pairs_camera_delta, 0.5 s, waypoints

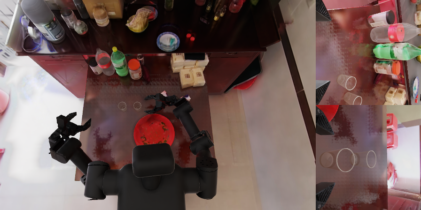R -100 6 1328, -87 15 46, 0 -95 31, 87. L -468 66 1158, 33 -52 79, 92 36 -14, 103. Camera 1357, 1 -32 -95

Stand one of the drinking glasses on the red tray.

R: position x=-54 y=+6 z=+33 rotation rx=-0.6 ry=-0.4 rz=-0.2 grip=+1
